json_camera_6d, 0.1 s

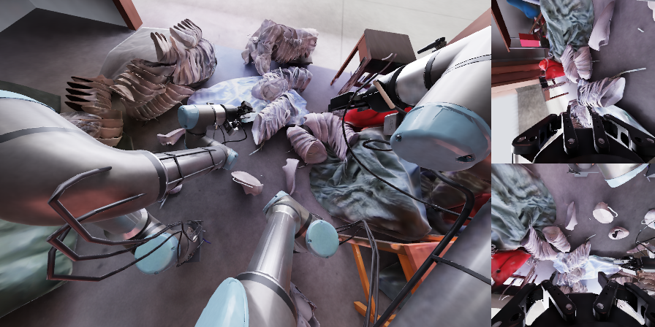R 293 -165 435, -7 -13 99, -100 5 -7, 87. L 23 -237 679, 71 -27 65, -55 35 75, 37. Camera 953, 3 -36 -93
{"right": {"position": [0.293, -0.165, 0.435], "rotation": [0.039, 0.991, 0.130, -0.996, 0.048, -0.069], "gripper": 0.087}, "left": {"position": [0.023, -0.237, 0.679], "rotation": [0.435, 0.895, -0.100, -0.553, 0.353, 0.755], "gripper": 0.037}}

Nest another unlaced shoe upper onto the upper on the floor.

{"right": {"position": [0.300, -0.167, 0.447], "rotation": [0.033, 0.994, 0.106, -0.995, 0.042, -0.088], "gripper": 0.087}, "left": {"position": [0.023, -0.238, 0.679], "rotation": [0.435, 0.895, -0.099, -0.553, 0.352, 0.755], "gripper": 0.036}}
